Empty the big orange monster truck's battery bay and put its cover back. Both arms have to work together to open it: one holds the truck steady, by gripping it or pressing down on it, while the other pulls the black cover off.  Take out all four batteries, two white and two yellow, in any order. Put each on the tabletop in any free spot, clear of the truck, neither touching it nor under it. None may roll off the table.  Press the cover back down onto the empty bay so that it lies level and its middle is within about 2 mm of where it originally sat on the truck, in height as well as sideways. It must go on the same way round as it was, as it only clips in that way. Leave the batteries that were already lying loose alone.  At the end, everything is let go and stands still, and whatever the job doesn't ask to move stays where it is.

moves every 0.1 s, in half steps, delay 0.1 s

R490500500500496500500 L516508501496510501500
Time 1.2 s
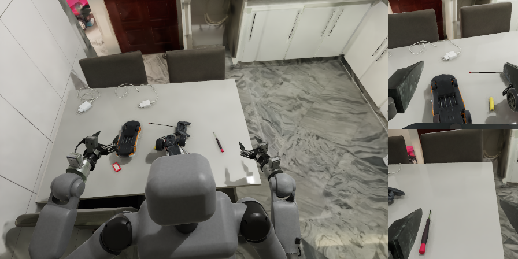C557 R566741397470526592595498531088e591751244 L406704381522525594597500477088e373711229

R480500500500492500500 L535514501489520502500
R459498500498482498500e557464511 L555526503480542508500e457438544
R443498499499474496500e579448522 L571532502473562511500e437418579
R425504497495456493500 L564536505468572518500
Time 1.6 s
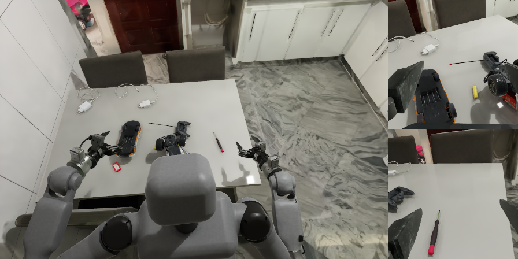C557 R560740397462525589592498539088e597747246 L416707380544535583589500454088e367704237

R411504495495442493500 L562534506467576524500
R416498502498438491460 L557528509472578529478
R418500502496436491460e611410630 L555526509475578532478
R424502501496436489460e604390647 L555524511483578535483
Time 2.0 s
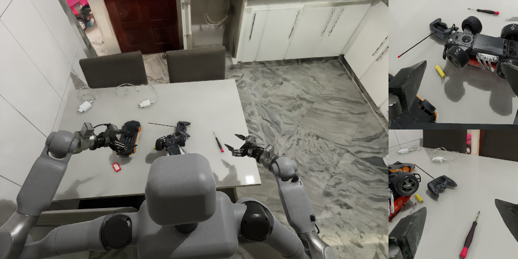C557 R542739395431529566568496573069e617735263 L430715379570562537548498412077e356690269

R427508500496434487460 L557524511489580537495
R427508500496442491470 L557526509494582540500
R462512505498464491482 L531514510500546522500
R477514502498470491494 L533514507502546523500e545424580
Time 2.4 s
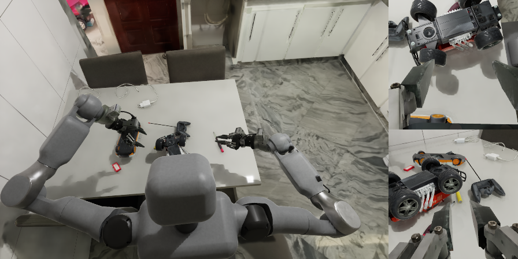C557 R526739395411534531531495595021e631714293 L441720381559581494494497400067e360678306

R469504502497470493500 L518512503500532518500e535428550
R438498502499454494500e438614620 L536518503505546527500
R408490500500440498500e407614661 L542528506512568533500
R393488503500442500500 L567538501519584538500
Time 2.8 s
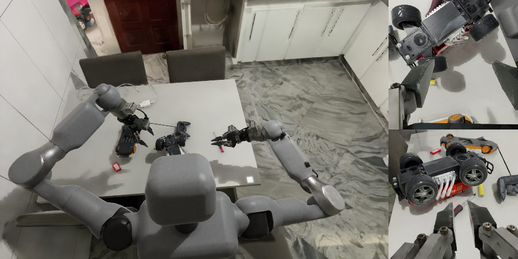C557 R518743392409541502501497600018e625721312 L448723382540589480461497408067e370664319

R398496500498450498500 L560540504524582535500
R411506495498470500500 L571546500527580528500e592430553
R422512493500486500500e470490551 L580550499530578522500e593426537
R443518489e495480526 L560554497523556519500
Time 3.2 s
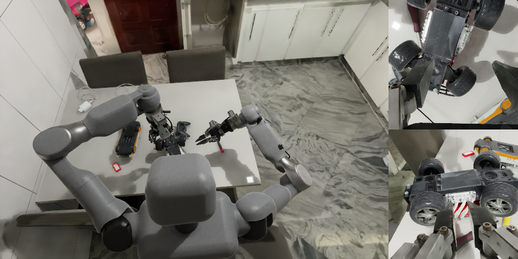C557 R499744391412542476472498596018e609731336 L463732383507599486416498445067e389649335

R458520488 L556560493514538511500
R472514488 L534550494505518505500e544480517
R480508490 L516540491e533478507
R491506494e507484504 L498518502
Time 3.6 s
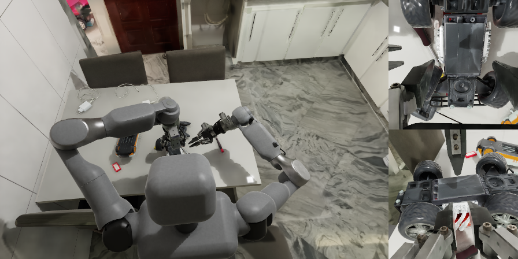C557 R492747390413542474471498596018e608729339 L473742383498600494406496466067e400644340

R495504497e510484502 L498506500
R502504498
hold
hold
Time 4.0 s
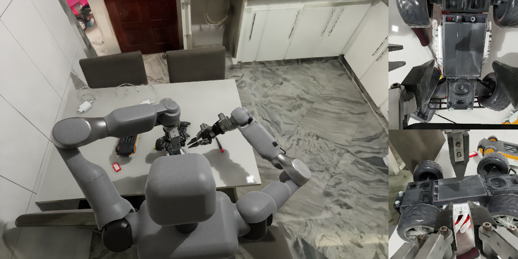C557 R491747389413542474471498596018e608728340 L473744383497600494406496466067e401643340

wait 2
R490508500500500500489 L497512504
R480516498500500500489 L495522505
R471528494500498500493 L493536503
R467536491e492502509 L494544501e509502508
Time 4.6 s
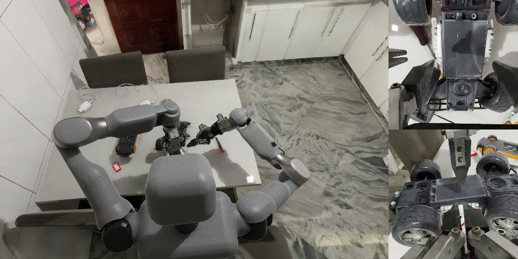C557 R488749389413543474471498596005e607728340 L472746384497600495406496466067e401643340

R471534490e496496507 L496542497e511500506
R481530492 L495532497
R487520495 L498520498
R491514496 L498516498
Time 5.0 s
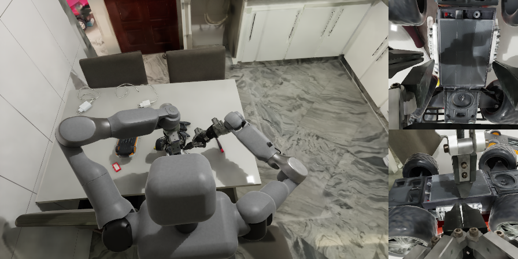C557 R484755388413543474470498595004e606729341 L472753384497600494406496466067e403644342

R496508497 L500508498
R498504500e504494501 L500504498
Re504492501
hold
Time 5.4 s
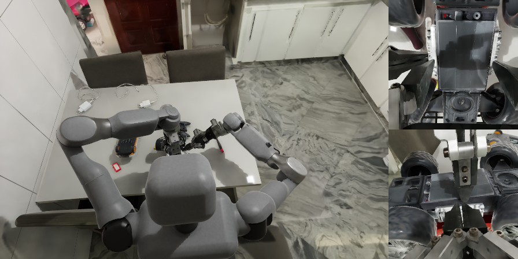C557 R482756387413542474470498595004e606729342 L472754384497600494406496466067e403645342

hold
hold
hold
R498504500 L500502500500500500460
R496510499 L500502500500500500460
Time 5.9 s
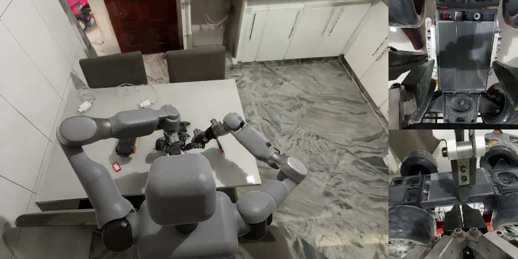C557 R483757387413543474470498595004e606729342 L472755384497600494406495466062e403645343

R495514497 L500500500500500500460
R493514495 L500500500500500500460
R495508497 L500500500500500500460
R496504497e504492503 L500500500500500500460
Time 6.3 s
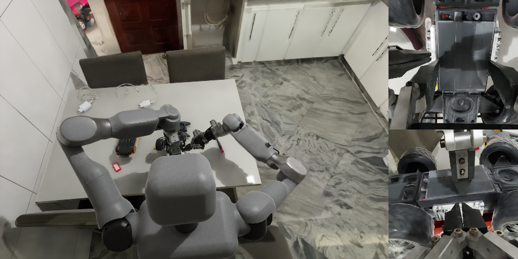C557 R482758387413543474470498595004e605729342 L472755384497600494406495466055e403645343

Re504492501
hold
hold
hold
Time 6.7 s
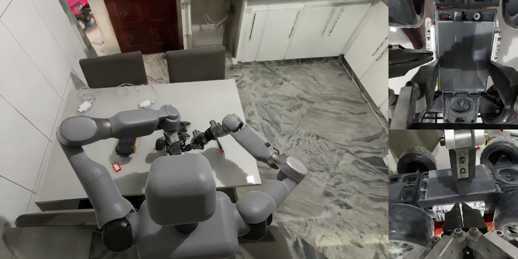C557 R481759387413542474470498595004e606728342 L472755384497600494406495466055e403645343

R500504500
R498508500
R498510500
R498510498
R500508498
R500508498
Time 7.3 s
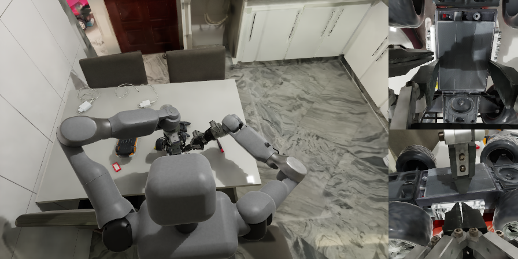C557 R481759387413542474470497595004e606728342 L472755384497600494406495466055e403645343

R500508498
R500508498
R500508498e506488501 L500498500
R500506498e507486504
R504508501 L500496500
R504508501 L500496500
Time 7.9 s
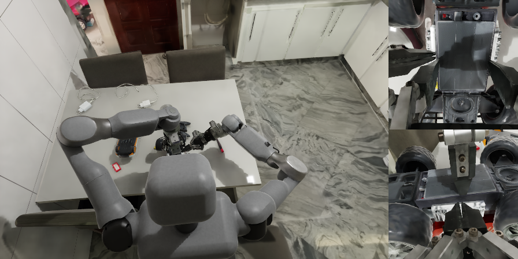C557 R481759387413542474470498595004e606727343 L472755384497600494406495466055e403645343

R504506501 L500494500
R504506501 L500494500
R504506501 L500494500
R504506501 L500494500
R504506501 L500494500
R504506501e507484504 L500494502
R504506501e507484504 L500496502
R504508501
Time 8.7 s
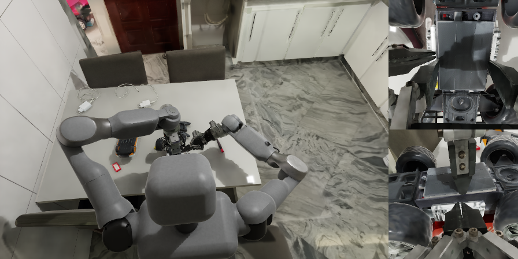C557 R481760387413542473470498595004e606726343 L472754384497600494406495466055e403644342

R502506500 L498500500
R500506500
R500506500 L498494500
R500506500 L498488500
R502504500 L492466500
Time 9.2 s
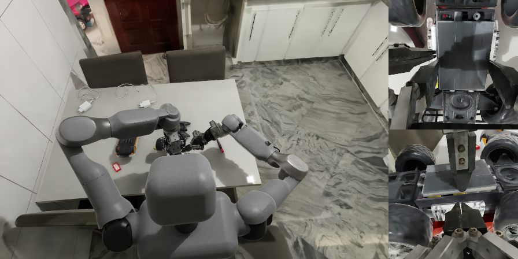C557 R481760387413542474470498595004e606726343 L472753384497600494406496466055e403644342

R502500500 L486446499
R504496501 L441454499
R506492501e510480502 L395474494e426486428
R509484504e512478502 L367494484e416496418
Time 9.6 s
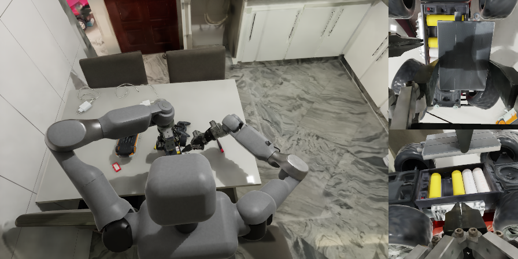C557 R482760387413543474470498595004e607725343 L463745383497600494406496466055e396642335

R509480504 L367500482
R507468505502500498500 L389502484
R505460503503500495500 L411502487
R496454501511500478500 L443500491
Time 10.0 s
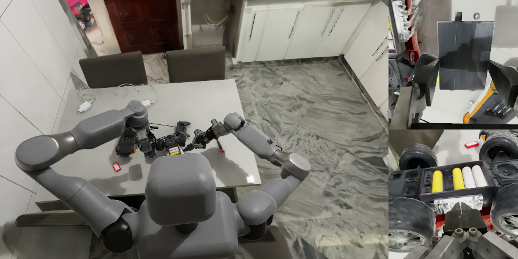C557 R484758388415545474470499596004e608721344 L438744381497600494406495466055e381644320

R488456500517500465500 L462500495e485494471
R471456490523496458514 L484500497e501486484
R464470485522494449514 L494500499
R459476482519494453510e438406577
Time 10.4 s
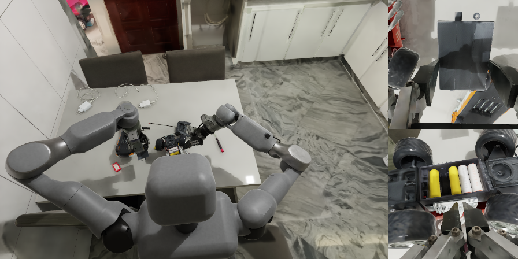C557 R483754388432571481472498596011e605710351 L431744380497600494406496466055e377644315

R458482484519494457500e437316571
R470492488518494463500
R488500498518496463500e421282527
R492498498511498474500e433344509 Le507488495
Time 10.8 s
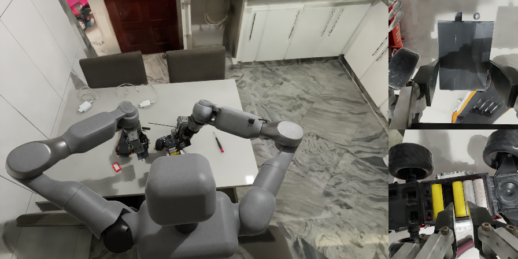C557 R474752384455588488469497595017e592684364 L431744380497600494406495466055e378644315

R499498506510500482500 Le507486495
R497496504505500493500
R498496498e491476496
R500496498e497484495
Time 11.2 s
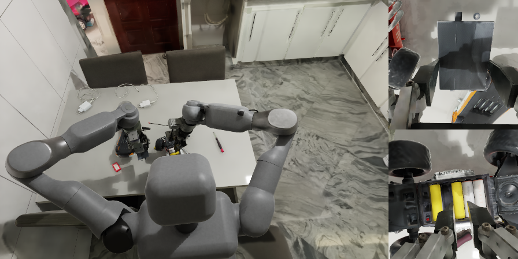C557 R473752385465593493468495595017e583665365 L431744380497600494406495466055e378642315

R498496498
R496496497
R496494497
R498496498
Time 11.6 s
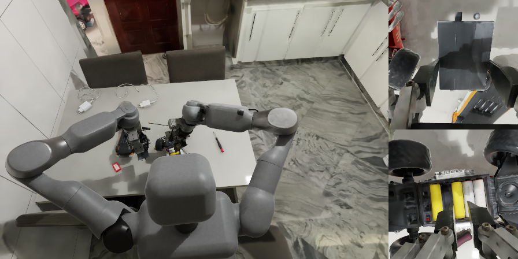C557 R473752385465593493468495594017e583664365 L431744380497600494406495466055e379642315

hold
hold
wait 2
R500506498515502505500
R501512496531502510500
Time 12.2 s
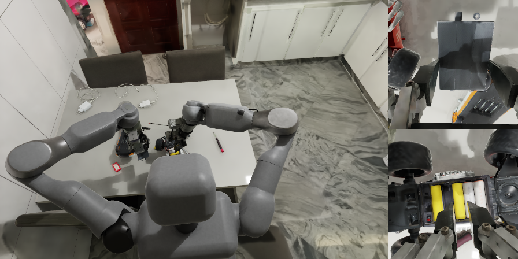C557 R473752385463593495468492595017e584664364 L431744380497600494406495466055e379642315

R507516483536498513500
R508516481542498514500
R506520481535498511500e529486477
R506524479525498507500e513488488
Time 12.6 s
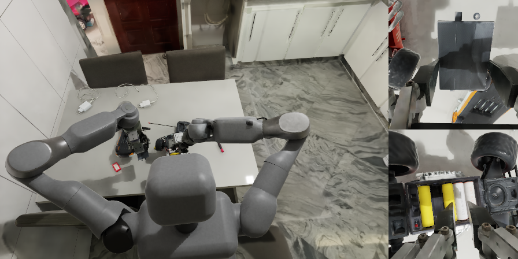C557 R473754386455587519472466589017e592663360 L431744380497600494406495466055e379642315

R505524495512500502500
R505526497
R499516506
R499512504e480464498
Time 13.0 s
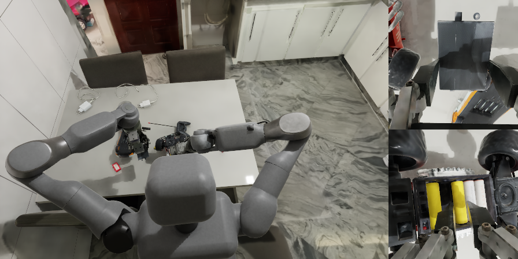C557 R473758383452583528472455585017e593662359 L431744380497600494406495466055e379642315

R499506504e480462496
R505502507
R501502504500500500483
R499502504500500500483
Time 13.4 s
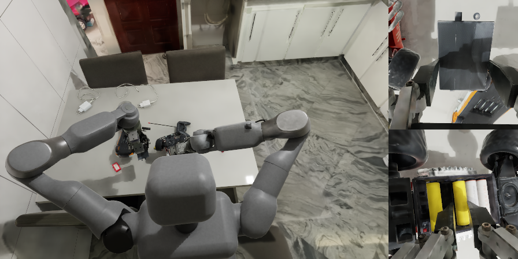C557 R473759384452583527472456585015e590657359 L431744380497600494406495466055e379642315

R500502502500500500487e481464494
R500500502500500500487e475452491
R504498503502500498487
R502498502
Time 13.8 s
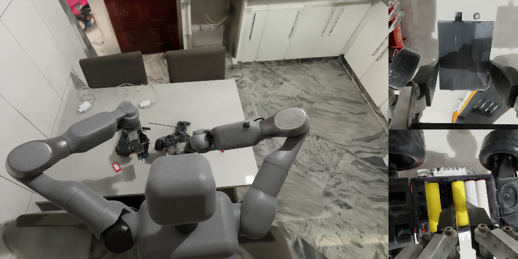C557 R473759384452583527472456585013e587653358 L431744380497600494406495466055e379642315

R500496502e474454487
R498494502e467442483
R501492504
R501492506
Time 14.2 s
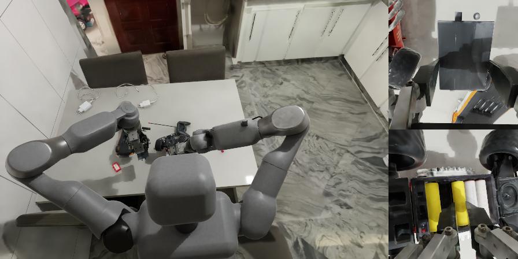C557 R473759384452584527472456585013e584647357 L431744380497600494406495466055e379642315

R497492505e476460487
R495490503e471454484
R498482508
R498474510
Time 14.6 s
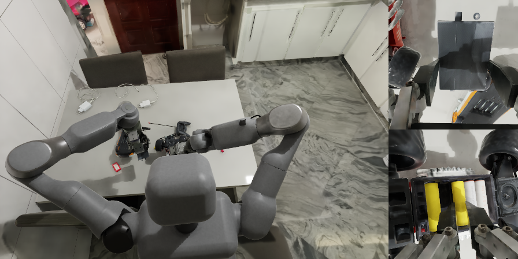C557 R473759383452584527471456585013e581643355 L431744380497600494406495466055e379642315

R496480507
R496488507e486476487
R499494506e485478491
R501496506
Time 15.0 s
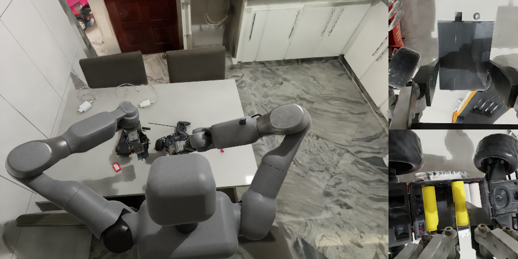C557 R473756384452583527471456585013e581641353 L431744380497600494406495466055e379642315

R499496506
R499496504
R499498504
hold
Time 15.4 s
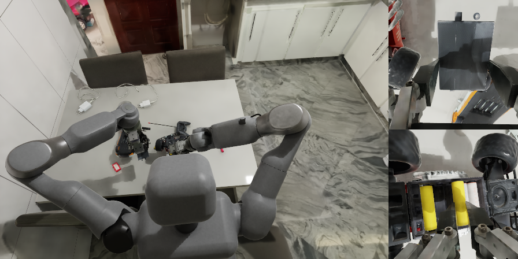C557 R473756384452583528472455585013e580639353 L431744380497600494406495466055e379642315

hold
hold
hold
R502476500
R502454500498500500490
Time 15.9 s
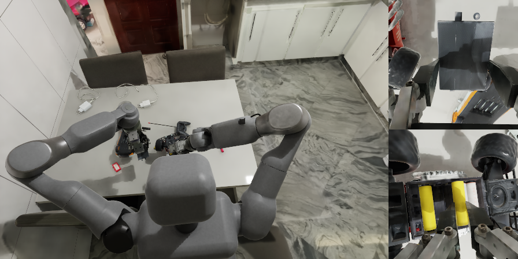C557 R473755384452583528472456585013e581638352 L431744380497600494406495466055e379642315

R537444520491500496490
R572446539485500495490e551480449
R604466563481504494490
R617486566475504491490
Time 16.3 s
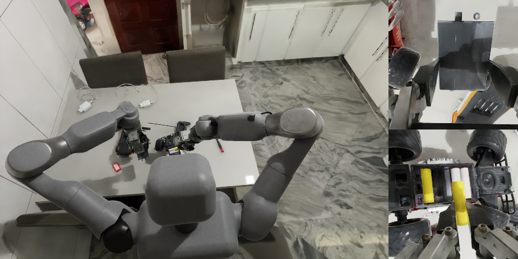C557 R480747386454587520469463588013e586635346 L431744380497600494406495466055e379642315

R621504567471504490490
R619512568471504490490e532544514
R599556554476506489490e519562538
R570592540477504493490
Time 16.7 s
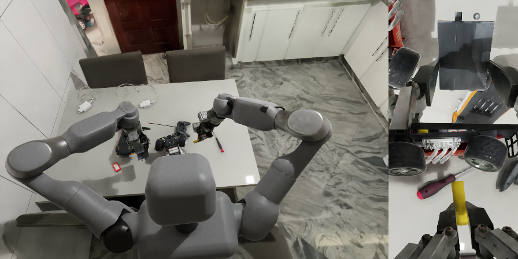C557 R506748399462593501467486593013e592640345 L431744380497600494406495466055e379642315

R538618514482500497490
R521626508493502496490
R509610494e501564537
R505590493e506562530
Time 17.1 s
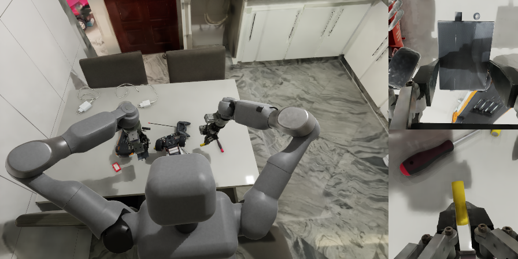C557 R513770403465593493468495595013e591651354 L431744380497600494406495466055e379642315

R499562496
R499542496
R498522498
R498512498
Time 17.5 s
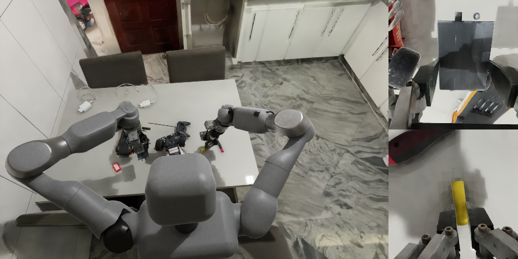C557 R514781403465593493468496595013e592659358 L431744380497600494406495466055e379642315

R498504500500500500514
R500502500500500500505
hold
hold
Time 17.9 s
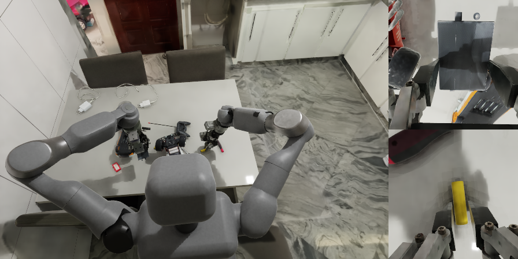C557 R514782402465593492468496595019e591659359 L431744380497600494406495466055e379642315

hold
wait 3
R500484500
R500468500
R496430501
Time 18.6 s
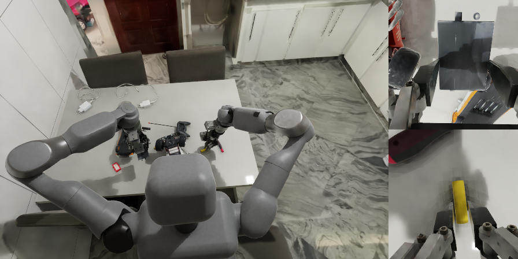C557 R514781402465593492468496595018e592658358 L431744380497600494406495466055e379642315

R492400498
R485374501505500503500e530464459
R480364496507500504500e538470454
R445382479519498508500
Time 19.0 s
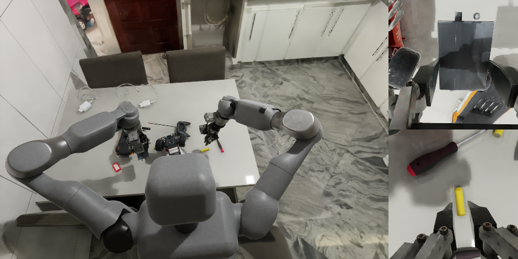C557 R513761402465593493469495595018e595652352 L431744380497600494406495466055e379642315

R412406462530498512500
R389452433532496512500
R382484426536496513500
R384502418531494510500e484506519
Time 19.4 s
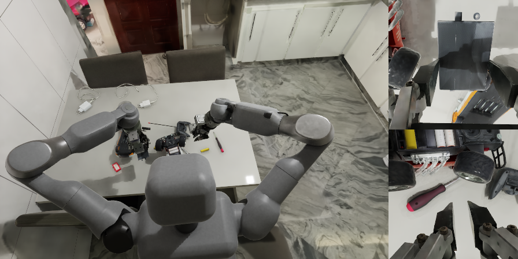C557 R498746398459590511472475593018e600647345 L431744380497600494406495466055e379642315

R390506419525494509500e460502535
R413528444513494505500
R439548468506494501500
R469546492
